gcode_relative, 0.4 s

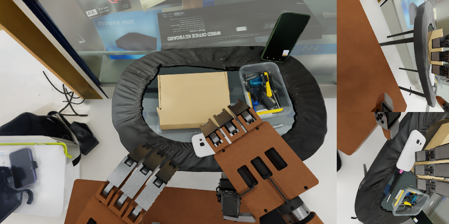R 353 -166 49, -1 -23 -97, -96 28 -5, 70, tips -132 -44 138, -171 -125 132, -148 -154 131, -124 -180 117. L 229 20 -16, 14 -25 -96, 96 26 8, 121, tips -132 38 143, -216 178 107, -191 209 105, -161 232 94. Camera 274 -41 565, 36 6 -93, 8 -100 -4

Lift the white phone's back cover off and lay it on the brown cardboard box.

T1 G91 G1 X-0.1 Y-0.3 Z-4.3 A0.0 B0.0 C0.0 S68.8
